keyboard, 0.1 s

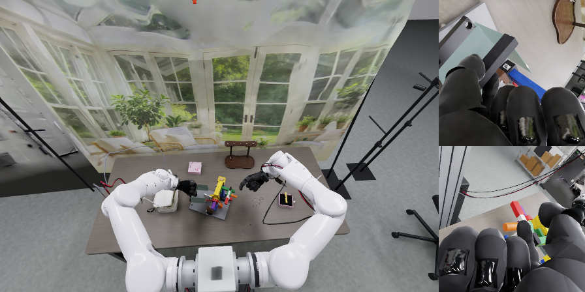R 108 939 509, -90 -15 -40, 12 -99 9, 24, tips -16 -135 205, -5 -159 198, -10 -118 108, 4 -116 106, 15 -113 97. L -182 1115 579, 1 97 26, 100 1 -7, 8, tips -5 148 194, 0 150 178, -8 128 111, 4 125 96, 20 119 86. Camera 1268, -1 76 65, 100 1 0

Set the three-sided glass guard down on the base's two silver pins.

R> z2 L> d2 f2 s4 e4 x8
